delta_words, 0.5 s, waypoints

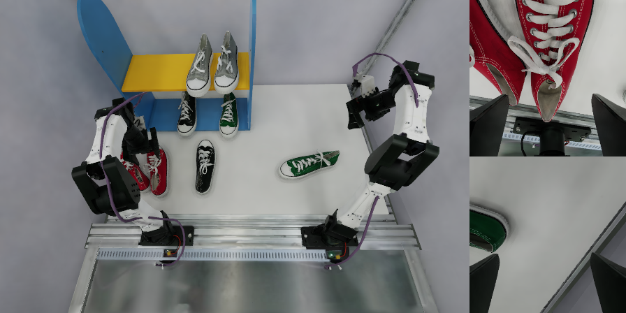R 459 672 506, -23 89 39, 87 1 50, 85. L -361 730 382, -3 100 9, 96 0 28, 78. Camera 859, -2 88 47, 100 3 0

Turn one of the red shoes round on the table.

R right 0 tipaway 0 open 1 L right 6 down 16 near 19 tipnear 4 cw 1 tipright 1 close 1
